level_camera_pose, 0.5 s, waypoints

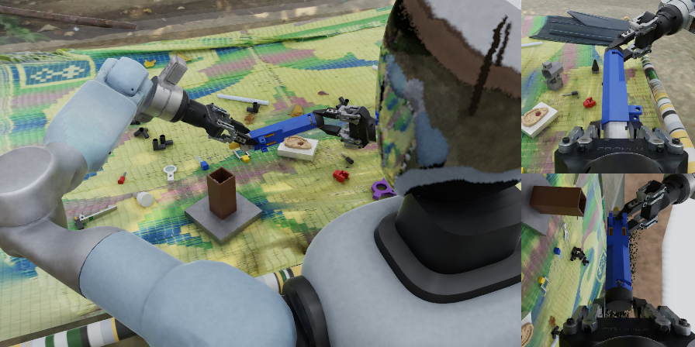R 126 628 896, -83 16 53, -19 -98 0, 36. L -22 649 857, 80 57 18, 25 -4 -97, 36. Camera 883, 0 66 75, 100 0 0
R532657474417516553481402500036 L495662464580557518525496403036

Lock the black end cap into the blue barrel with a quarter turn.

R531658474417516553481402500000 L497661464581556517524496403000
